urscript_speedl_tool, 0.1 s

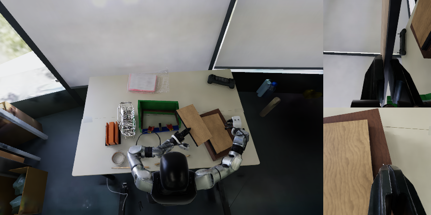R 420 1071 464, -12 67 74, 99 1 15, 0. L 146 980 392, 81 -4 59, 4 100 1, 6. Camera 1175, -2 87 49, 100 2 0

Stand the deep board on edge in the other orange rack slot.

speedl(in_tool([0.000, 0.000, 0.000, 0.00, 0.00, 0.00]), a=5) # right
rq_move(255) # right
speedl(in_tool([-0.090, -0.127, -0.053, 0.11, -0.35, -0.08]), a=5) # left
rq_move(255) # left
